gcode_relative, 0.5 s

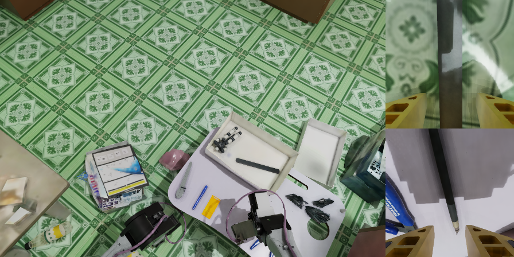R 304 -230 309, 18 -11 -98, 84 54 9, 28. L 253 160 12, 30 16 -94, 47 -88 -1, 44. Camera 159 -15 1321, 42 7 -91, 17 -99 0

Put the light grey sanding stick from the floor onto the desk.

T1 G91 G1 X0.4 Y0.3 Z-0.4 A11.6 B0.0 C-45.4 S28.1
T2 G91 G1 X0.8 Y0.0 Z-0.1 A0.0 B0.0 C0.0 S44.7
